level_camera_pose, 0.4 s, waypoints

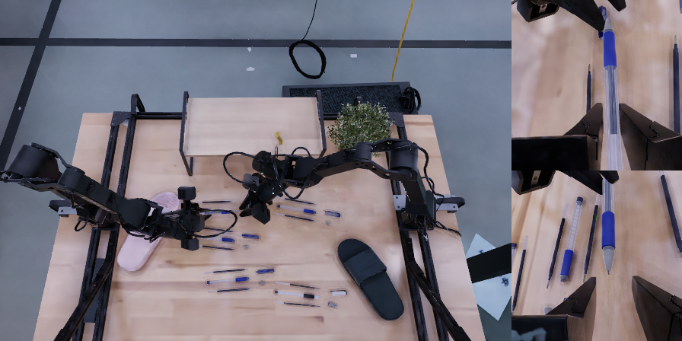R -29 1008 320, -69 62 -37, -3 48 88, 24. L -133 1002 310, 66 64 39, 5 48 -87, 9. Camera 1051, 1 91 41, 100 -1 0
R493752330431562463497548588024 L467750328566564539505548413009

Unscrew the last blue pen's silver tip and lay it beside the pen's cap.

R488752329431562463496548588024 L467750328566564539505548413000
